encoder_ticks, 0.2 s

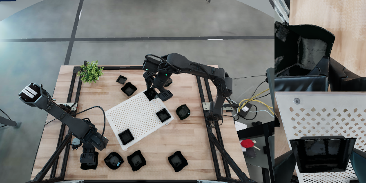R joints -16 109 112 -80 -15 132, 65 -63 225, -19 29 -94, -83 -55 0, 62. L joints -34 89 53 -46 28 140, -221 271 81, -46 14 -88, 89 11 -44, 1. Camera -256 12 930, 43 0 -91, 0 -100 -1
1868,3290,3325,1137,1876,3553,62,1664,3059,2653,1519,2364,3638,1

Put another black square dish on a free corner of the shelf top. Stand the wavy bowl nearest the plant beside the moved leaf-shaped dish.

1840,3311,3356,1131,1880,3567,22,1664,3059,2653,1519,2364,3638,0
